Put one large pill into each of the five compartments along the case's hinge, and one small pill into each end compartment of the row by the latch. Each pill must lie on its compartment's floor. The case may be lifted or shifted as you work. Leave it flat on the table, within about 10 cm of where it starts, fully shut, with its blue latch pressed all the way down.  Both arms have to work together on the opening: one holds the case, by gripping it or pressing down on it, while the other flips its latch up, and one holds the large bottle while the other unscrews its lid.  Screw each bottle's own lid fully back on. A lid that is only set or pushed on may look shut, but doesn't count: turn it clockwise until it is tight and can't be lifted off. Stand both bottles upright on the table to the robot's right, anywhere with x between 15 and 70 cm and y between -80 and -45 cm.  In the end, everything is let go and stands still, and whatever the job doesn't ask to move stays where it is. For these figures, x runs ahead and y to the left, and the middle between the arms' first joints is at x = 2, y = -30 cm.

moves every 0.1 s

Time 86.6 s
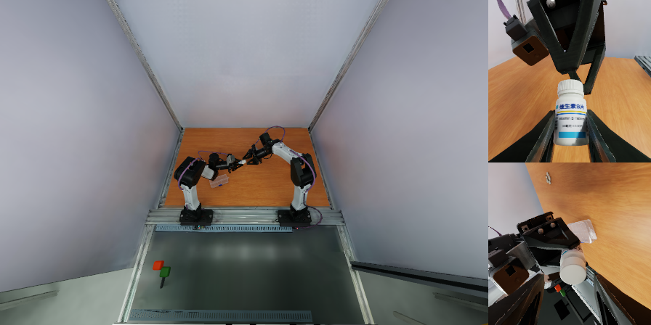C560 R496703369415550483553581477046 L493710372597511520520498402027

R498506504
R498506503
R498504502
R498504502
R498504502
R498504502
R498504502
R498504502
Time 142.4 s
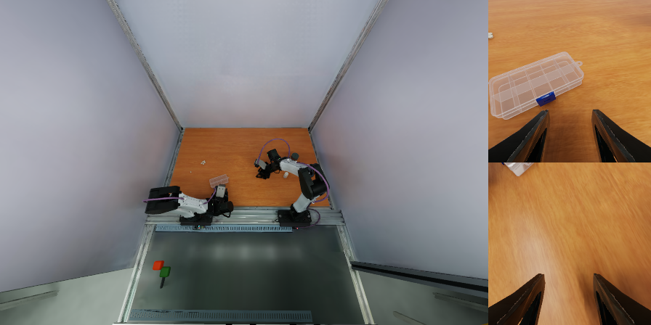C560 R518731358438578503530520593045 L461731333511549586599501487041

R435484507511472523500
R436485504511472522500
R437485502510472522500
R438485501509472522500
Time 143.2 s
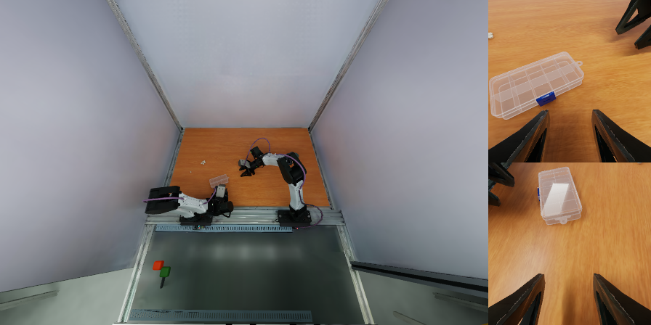C560 R487735362423560478479509597045 L461731333511549586599501487041

R459492490504483515490
R465496487502487512490
R464499487501490511494
R465500488501492509500
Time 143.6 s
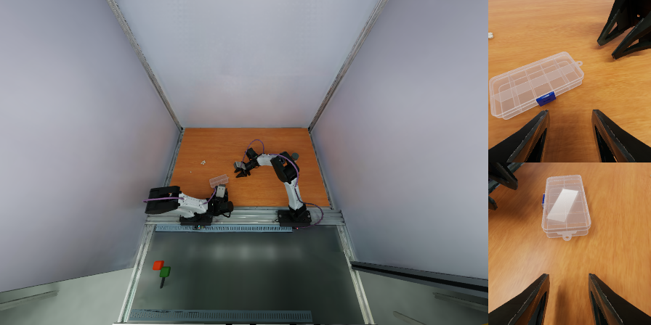C560 R480739359422556471469506595036 L461731333511549586599501487041

R469497490501494509500
R472493494500496508500
R475492497500497508500
R478491497499498507500
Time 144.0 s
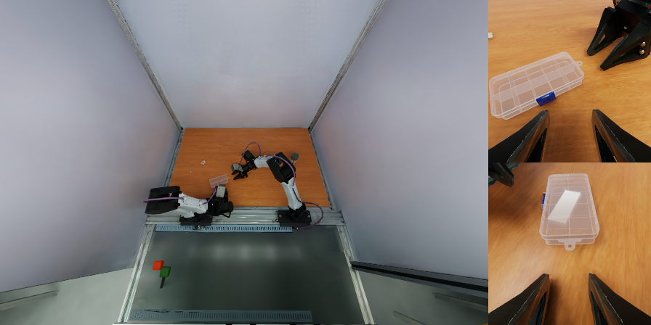C560 R475742358422555470467504594036 L461731333511549586599501487041

R480491496499498507500
R481492495498498506500
R481494494498498505500
R481496493498498504500
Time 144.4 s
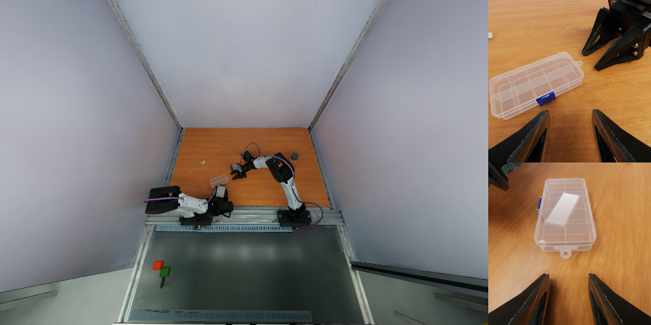C560 R473742358421553471467502594036 L461731333511549586599501487041

R482497493498498504500
R484497493498498503500
R487497494498498502500
R489497494498498502500
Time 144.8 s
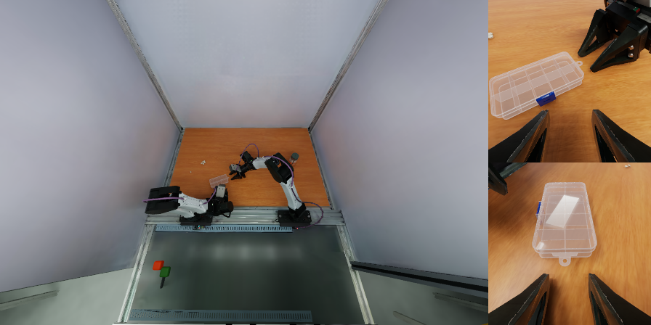C560 R471742358420552471466501594036 L461731333511549586599501487041

R490497495498498502500
R490497495498498502500
R490497495498498502500
R490497495498498502500
R490497495498498502500
R490497495498498502500
R491497495
R494497495
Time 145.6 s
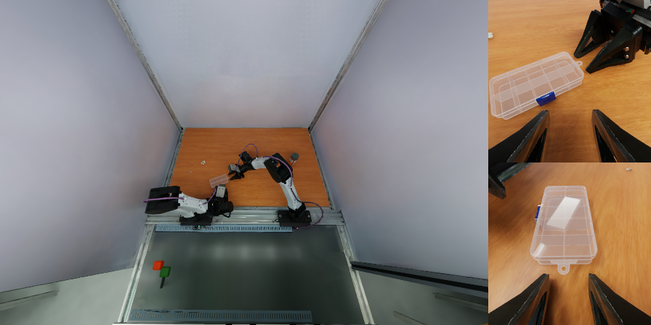C560 R469742357420551469465502594036 L461731333511549586599501487041

R497497497
R499497499
R500497500
R500497500
R500497500
R500497500
R500498500
R500498500
R500497500
R500498500
R500497500
R500498500
R500498500
R500498500
R498498497
R497498495499499500500
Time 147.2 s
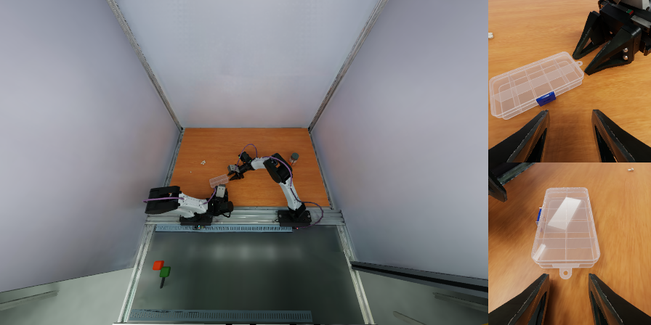C560 R468742356420551469465503594036 L461731333511549586599501487041

R497498495
R497498496
R499498499
hold
